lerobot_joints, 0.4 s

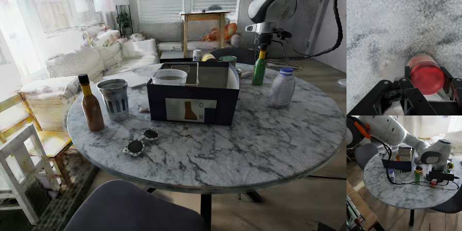R joints -30 54 -10 -73 11 126 -73, 597 -449 37, 0 0 -100, -51 86 0, 45. Camera 291 577 340, 57 -65 -50, -77 -64 -4
{"j1.pos": -29.8, "j2.pos": 54.0, "j3.pos": -9.9, "j4.pos": -72.6, "j5.pos": 10.5, "j6.pos": 126.4, "j7.pos": -73.2, "grip.pos": 51}

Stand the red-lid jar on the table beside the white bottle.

{"j1.pos": -29.8, "j2.pos": 54.2, "j3.pos": -9.9, "j4.pos": -72.1, "j5.pos": 10.5, "j6.pos": 126.2, "j7.pos": -73.1, "grip.pos": 5}
